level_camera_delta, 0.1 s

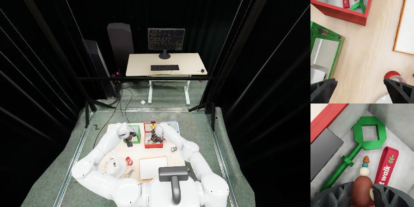R -24 1233 541, -31 95 -2, -62 -19 77, 25. L -222 1070 454, 13 99 4, 29 0 -96, 57. Camera 1274, -1 77 64, 100 1 0

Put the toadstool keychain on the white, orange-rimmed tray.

R504488499500500500475 L500500500500500500501
